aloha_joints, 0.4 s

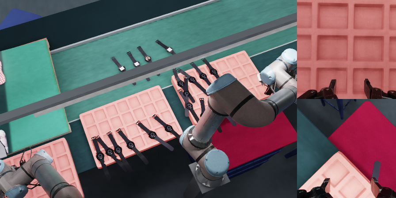R joints 16 -77 106 -119 -90 -118, 279 -784 142, 1 0 -100, -71 71 -1, 76. L joints 115 -93 132 -127 -90 -64, 288 586 97, -1 0 -100, -100 -1 1, 55. Camera -228 129 1622, 42 -17 -89, -38 -93 0
[2.012, -1.631, 2.297, -2.224, -1.579, -1.125, 0.62, 0.279, -1.347, 1.848, -2.074, -1.571, -2.060, 0.87]

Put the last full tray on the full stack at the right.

[1.737, -1.717, 2.225, -2.092, -1.592, -1.202, 0.87, 0.449, -1.646, 2.191, -2.118, -1.572, -1.890, 0.87]
